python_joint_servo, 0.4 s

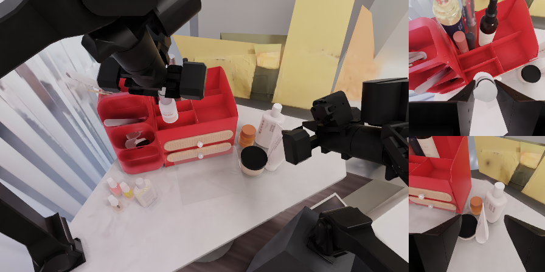R joints -40 32 41 -47 -12 -8, 206 -240 206, 74 33 -59, 40 -92 -1, 59. L joints 4 96 114 -86 -19 -40, 246 60 291, 47 -9 -88, -19 -98 0, 21. Camera -101 -10 571, 63 -3 -78, -5 -100 0
right.servo_j([-0.694, 0.550, 0.724, -0.818, -0.206, -0.136])
right.gripper.move(0.059)
left.servo_j([0.077, 1.674, 1.983, -1.507, -0.335, -0.701])
left.gripper.move(0.021)

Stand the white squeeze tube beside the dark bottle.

right.servo_j([-0.735, 0.541, 0.716, -0.822, -0.245, -0.167])
left.servo_j([0.200, 1.940, 2.271, -1.489, -0.279, -0.559])
left.gripper.move(0.010)
